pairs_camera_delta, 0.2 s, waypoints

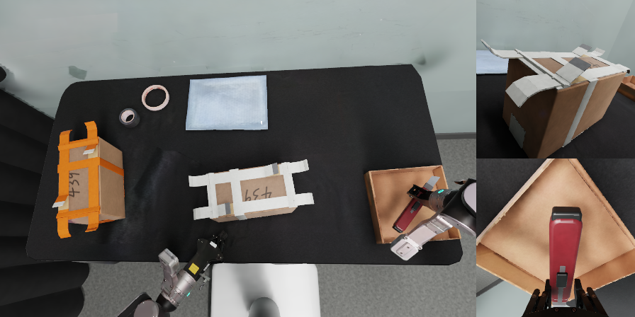R 476 112 738, 25 9 96, -75 -62 25, 28. L -40 218 803, 61 -68 42, 78 40 -48, 0. Camera 863, -8 -28 -96

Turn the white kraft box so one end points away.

R: position x=+1 y=-1 z=-2 rotation rx=+0.3 ry=+0.0 rz=+0.2 grip=-28 | L: position x=+0 y=+0 z=+0
